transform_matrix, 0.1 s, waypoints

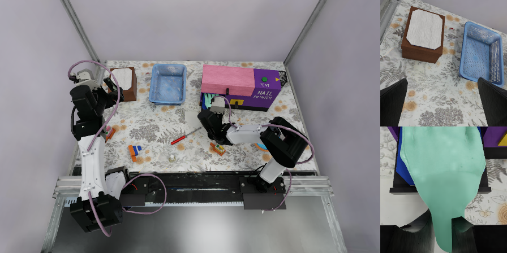R 325 -95 71, 89 -9 -44, -9 -100 0, 12. L 315 345 277, 96 7 -28, 16 -94 32, 92. Camera -193 41 940, 47 -2 -88, -1 -100 2
right matrix: 0.442 -0.094 0.892 0.325 -0.038 -0.996 -0.087 -0.095 0.896 0.005 -0.444 0.071; gripper: 0.012
left matrix: 0.242 0.157 0.957 0.315 0.347 -0.936 0.066 0.345 0.906 0.316 -0.281 0.277; gripper: 0.092

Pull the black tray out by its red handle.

right matrix: 0.435 -0.104 0.894 0.323 -0.041 -0.995 -0.096 -0.095 0.899 0.006 -0.437 0.070; gripper: 0.002
left matrix: 0.242 0.157 0.957 0.315 0.347 -0.936 0.065 0.345 0.906 0.316 -0.281 0.277
